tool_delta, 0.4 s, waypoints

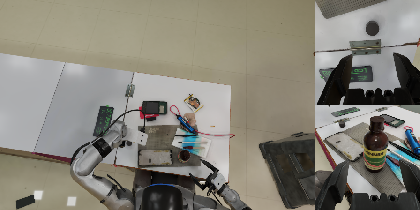R 183 923 63, -71 21 67, 69 1 72, 72. L -132 925 188, 0 100 0, -19 0 -98, 59. Camera 1017, 2 94 35, 100 -2 0

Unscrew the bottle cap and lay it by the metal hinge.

R499502499499500500501 L498500500500500499501
